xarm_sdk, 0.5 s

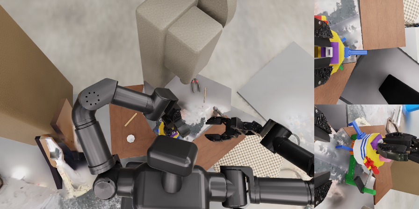R 280 -200 182, 7 82 -57, 100 -8 0, 54. L 253 -22 195, -25 -13 -96, -59 81 4, 18. Camera 20 58 1302, 32 1 -95, 6 -100 1
right.set_servo_cartesian([280.1, -199.7, 181.6, 179.5, -55.0, 85.9])
right.set_gripper_position(562)
left.set_servo_cartesian([253.5, -22.1, 195.3, 177.7, -16.3, -143.5])
left.set_gripper_position(189)

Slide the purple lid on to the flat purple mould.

right.set_servo_cartesian([280.1, -199.8, 181.6, 179.8, -55.0, 85.7])
right.set_gripper_position(569)
left.set_servo_cartesian([254.8, -23.2, 195.1, 177.6, -16.2, -143.9])
left.set_gripper_position(352)
